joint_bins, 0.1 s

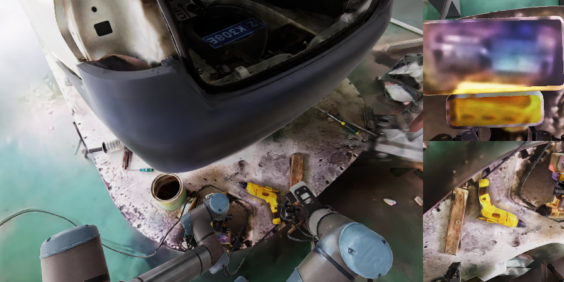R joints 45 -127 110 -95 -71 -40, 374 -368 447, 50 -3 -87, 2 100 -3, 87. L joints 30 -65 107 -131 -90 -54, 406 -117 41, 0 1 -100, 8 100 1, 49. Camera 196 -100 1097, 54 1 -84, 1 -100 -1

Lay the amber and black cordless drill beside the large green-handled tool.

128 128 128 128 128 128 254 128 128 128 128 128 128 25
